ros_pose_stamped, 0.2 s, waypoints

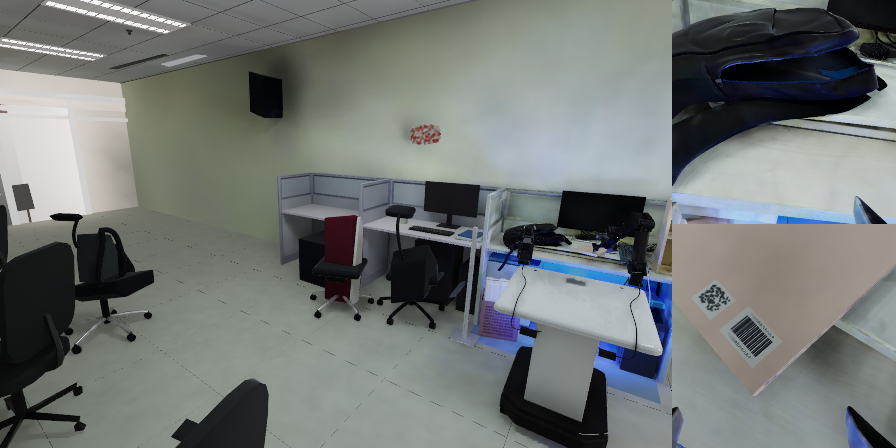R 404 -135 108, 62 29 -73, 43 -90 0, 83. L 243 299 167, 98 -3 -19, 1 -98 19, 88. Camera -2638 73 901, 79 56 -24, 58 -82 0
right_pose: {position: {x: 0.4044, y: -0.1354, z: 0.1079}, orientation: {x: -0.908, y: -0.204, z: -0.359, w: 0.078}}
right_gripper: {position: 0.0825}
left_pose: {position: {x: 0.2430, y: 0.2986, z: 0.1666}, orientation: {x: 0.769, y: 0.065, z: 0.632, w: 0.073}}
left_gripper: {position: 0.0878}

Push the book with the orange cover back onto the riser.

right_pose: {position: {x: 0.4107, y: -0.1266, z: 0.1070}, orientation: {x: -0.910, y: -0.216, z: -0.345, w: 0.082}}
right_gripper: {position: 0.0823}
